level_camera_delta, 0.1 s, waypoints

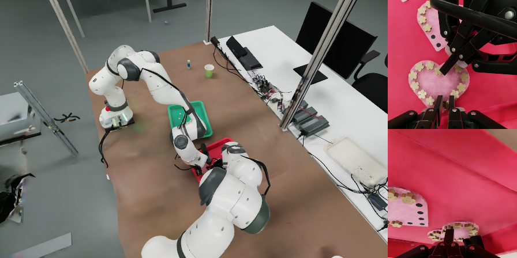R 86 1173 609, -61 70 36, -50 1 -87, 0. L 32 1176 600, 26 96 8, 29 0 -96, 11. Camera 1196, 0 79 61, 100 0 0

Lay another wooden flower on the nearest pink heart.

R500504500499500500501 L498499501500500500489
